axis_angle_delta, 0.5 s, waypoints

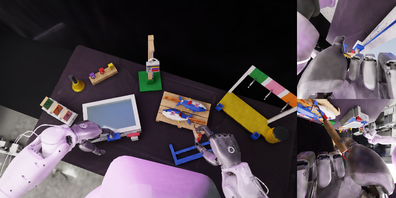R 373 -103 218, 36 65 -67, -89 1 -47, 17, tips -48 -81 193, -46 -107 194, -27 -77 97, -7 -80 91, 11 -88 81. L 256 237 102, -16 -46 -87, 99 -10 -13, 57, tips -55 62 196, -54 129 197, -27 77 97, -6 80 92, 12 87 83. Camera 179 28 1032, 32 10 -94, 28 -96 0

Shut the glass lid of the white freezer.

right position: 0.0 0.0 -0.1; rotation: -0.70 -0.69 -0.16 0.1; gripper: 0.0; thumb: 0.0 0.0 0.0; index: 0.0 0.0 0.0
left position: -0.1 -0.2 -1.2; rotation: 0.61 0.78 -0.08 0.7; gripper: 6.0; thumb: 0.0 0.0 0.0; index: 0.0 -0.1 0.0
